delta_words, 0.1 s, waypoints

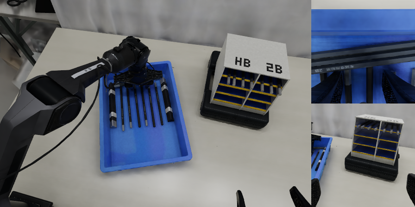R 225 455 40, -3 21 98, 99 -12 5, 100. L -61 638 433, -3 99 15, 99 1 15, 46. Camera 654, 0 87 49, 100 0 0

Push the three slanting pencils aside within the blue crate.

L left 1 up 3 away 7 tipaway 1 open 1
